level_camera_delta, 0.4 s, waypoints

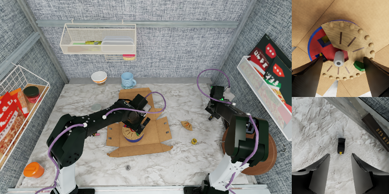R 432 723 498, 55 71 44, 62 -1 -78, 40. L -54 733 396, 18 94 30, 80 4 -60, 76. Camera 806, 1 76 65, 100 -1 0

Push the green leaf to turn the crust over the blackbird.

R500500500500500500499 L482494496502542504500
